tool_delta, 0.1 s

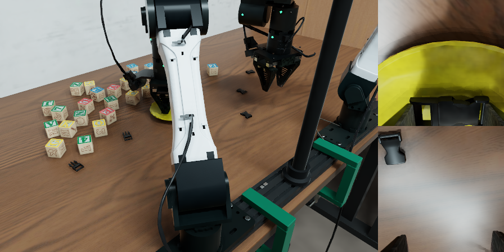R 216 357 712, 1 100 -1, 87 0 50, 50. L -60 432 728, 1 100 -4, 6 4 100, 42. Camera 456, 0 56 83, 100 0 0

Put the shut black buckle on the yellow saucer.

R500500500500500500501 L502507495497501500513
